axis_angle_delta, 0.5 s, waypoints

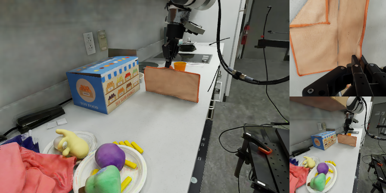R 558 -219 159, 16 17 -97, 23 95 21, 9. Camera 383 473 359, 35 -82 -45, -93 -37 -5

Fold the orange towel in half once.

position: -0.3 -6.8 -1.0; rotation: 0.95 -0.23 0.20 6.4; gripper: 0.0
